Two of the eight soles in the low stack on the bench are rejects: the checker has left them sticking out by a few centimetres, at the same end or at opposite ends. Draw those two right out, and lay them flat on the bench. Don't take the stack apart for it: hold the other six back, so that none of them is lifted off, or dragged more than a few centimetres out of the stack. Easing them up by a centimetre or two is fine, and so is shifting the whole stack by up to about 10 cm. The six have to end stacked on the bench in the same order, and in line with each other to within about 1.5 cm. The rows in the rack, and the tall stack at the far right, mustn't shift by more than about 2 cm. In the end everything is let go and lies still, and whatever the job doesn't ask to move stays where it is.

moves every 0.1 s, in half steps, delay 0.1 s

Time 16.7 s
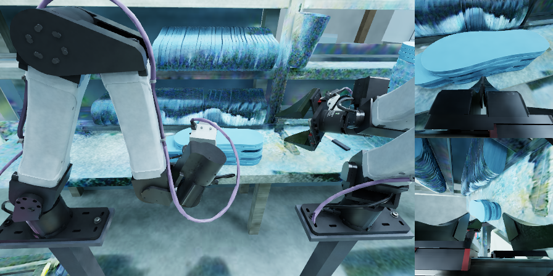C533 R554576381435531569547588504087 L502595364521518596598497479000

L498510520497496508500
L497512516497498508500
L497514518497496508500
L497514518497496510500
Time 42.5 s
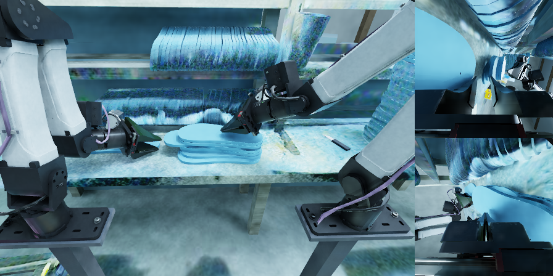C533 R512579382429551548557582497000 L462593382569534564538408508033

L500464524524496500500
L500464522524496500500
L500466520524496500500
L502466520524496500500
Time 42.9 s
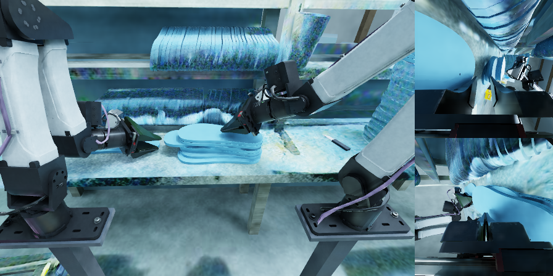C533 R512579382429551548557582497000 L462593382568533565538408507033

L500466520522496500500
L500466520522496500500
L502466520522496502500
L502466520522496502500
L502466520522496500500
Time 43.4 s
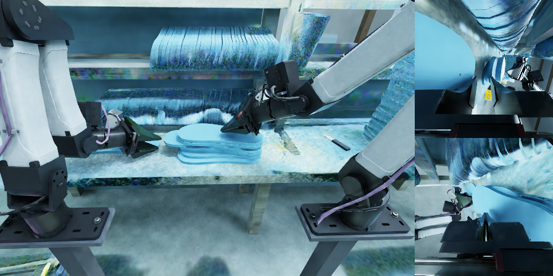C533 R512579382429551548557582497000 L462593382568533565538408507033

L500466520522498500500
L499466518522498500500
L499466518522498500500
L502464520522498500500
L501466518522498500500
L499466518522498500500
L499466518522498500500
L501466518522498500500
L500466520522498500500
L499466518522498500500
L499466518522498500500
L501466518522498500500
L501466518522498500500
L499466518522498500500
L499466518522498500500
L499466518522498500500
L501466518522498500500
L502466520522498500500
L499466518522498500500
L499466518522498500500
L501466518522498500500
L501466518522498500500
L499466518522498500500
L499466518522498500500
L499466518522498500500
L499466518522498500500
L501466518522498500500
L501468518520498500500
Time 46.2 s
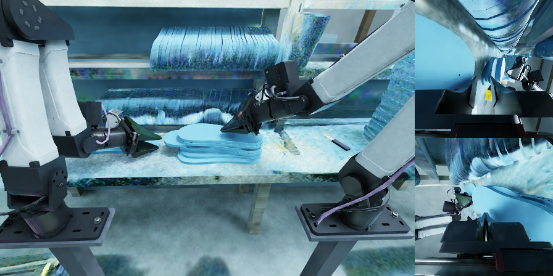C533 R512579382429551548557582497000 L462592383568532566538408506033

L501474514518498501500
L501476512516498501500
L501478512514498501500
L501480510512498501500
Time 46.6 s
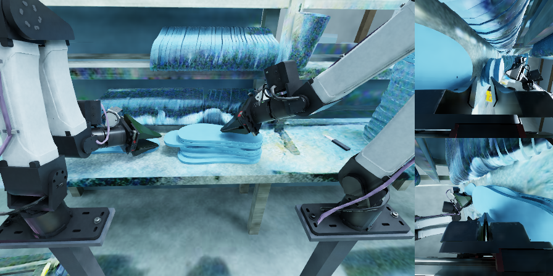C533 R512579382429551548557582497000 L462591384568530567538408503033

L501480508512498501500
L503480508512500501500
L503480508512500501500
L503480508512500499500
L503480508512500499500
L503480508512500499500
L503480508512500501500
L502482506512500501500
L502484506510500501500
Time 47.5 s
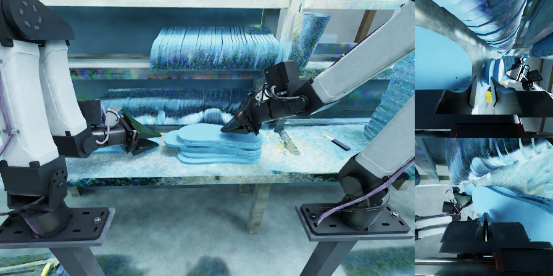C533 R512579382429551548557582497000 L462591384567530568538408502033

L502484506510500499500
L500484506508500499500
L502484506508500499500
L502486504508500501500
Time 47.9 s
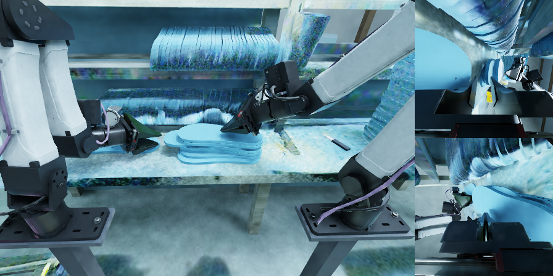C533 R512579382429551548557582497000 L462590384567529568538408501033

L500486504508500501500
R502500500 L502484506508500499508
L505482508508500499508
R502506500 L515484509508498499505
R502514500 L525484508508498501500
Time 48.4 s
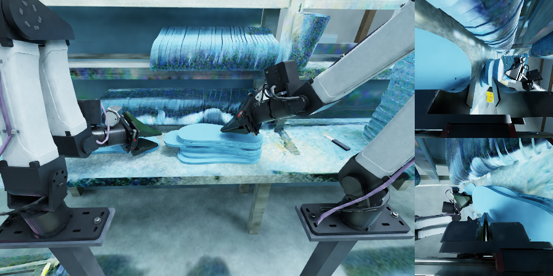C533 R512579382429551548557582497000 L462590384568529568538408501040

R502522500 L535486509508498501500
R504534498 L539488511508496499500
R506538496 L537492515510494499500
R506536496 L535498517508494499500
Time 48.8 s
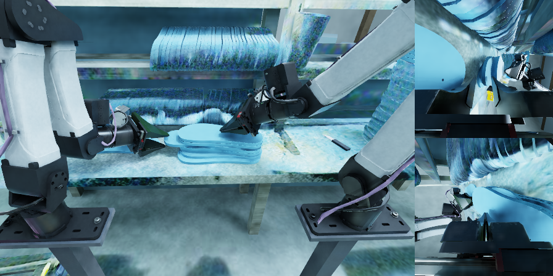C533 R511581382428550549556583498000 L468590383569529566539408500041

R504524498 L524500518508492499500
R506520498 L516494523510492497500
R507516493 L504482526512492497484
R509516491 L498474526512494497484
